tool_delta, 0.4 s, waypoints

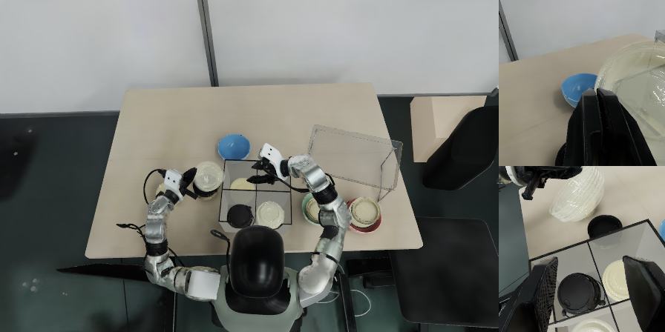R 3 816 446, -85 51 14, 28 21 94, 50. L -185 852 480, 50 9 86, 86 -1 -51, 2. Camera 1078, -1 86 50, 100 1 0

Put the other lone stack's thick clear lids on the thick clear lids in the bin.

R506490488509520515511 L536539512492523506498
